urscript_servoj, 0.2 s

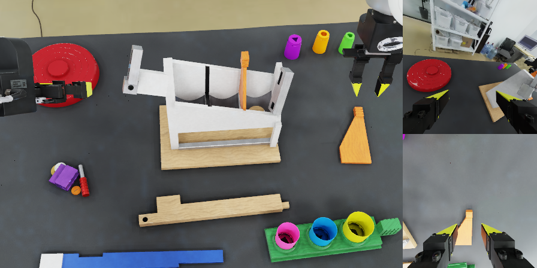R joints -8 -64 34 57 -61 -14 40, 733 -316 78, -32 3 -95, -9 -100 -1, 40. L joints 17 -27 -4 114 13 84 26, 690 274 183, 55 -50 -67, -33 -86 38, 85. Camera 182 68 842, 52 -3 -85, -7 -100 0
servoj([-0.1375, -1.1200, 0.5879, 0.9963, -1.0637, -0.2449, 0.6914]) # right
rq_move(136) # right
servoj([0.2940, -0.4773, -0.0737, 1.9899, 0.2214, 1.4699, 0.4603]) # left
rq_move(0) # left

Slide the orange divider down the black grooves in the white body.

servoj([-0.1642, -1.1217, 0.5840, 1.0320, -1.0710, -0.2111, 0.6998]) # right
rq_move(139) # right
